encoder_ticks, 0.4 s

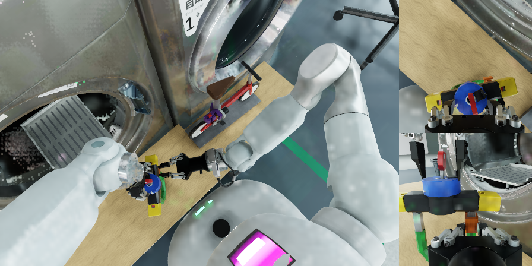R joints 12 43 -102 114 60 26 25, 396 42 343, 52 79 -32, 83 -55 0, 24. L joints -73 -71 114 -112 133 -7 -50, 362 81 440, -6 -5 -100, 70 -72 0, 61. Camera 203 13 1180, 23 -20 -95, -66 -75 0
2186,2542,888,3347,2732,2340,2335,24,1218,1244,3341,769,3566,1969,1480,61

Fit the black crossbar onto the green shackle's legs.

2185,2542,888,3348,2734,2338,2336,7,1213,1251,3331,773,3507,1896,1474,36
